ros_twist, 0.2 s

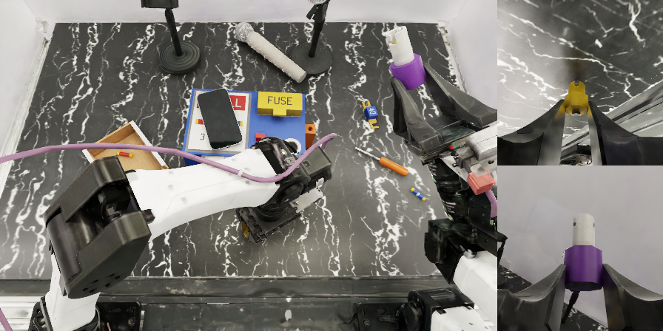R 292 -216 358, 69 45 56, 28 -89 36, 36. L 169 -5 40, -3 2 -100, -85 -53 2, 22. Camera -2 1 717, 42 0 -91, 0 -100 0

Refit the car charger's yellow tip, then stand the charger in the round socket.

right_twist: {linear: {x: 0.000, y: 0.000, z: 0.002}, angular: {x: 0.00, y: 0.00, z: 0.00}}
right_gripper: {position: 0.000}
left_twist: {linear: {x: -0.007, y: -0.006, z: 0.285}, angular: {x: -0.66, y: 0.17, z: 0.58}}
left_gripper: {position: 0.000}
